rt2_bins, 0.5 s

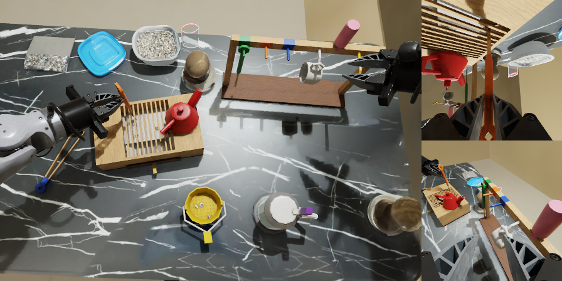R 509 -301 292, 40 71 -58, 87 -50 0, 32. L 480 197 171, 59 -69 -42, 76 65 0, 10. Camera 164 3 854, 30 -3 -95, 3 -100 4

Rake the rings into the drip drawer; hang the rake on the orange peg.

0 128 128 128 128 128 128 156 126 127 128 129 129 201 255
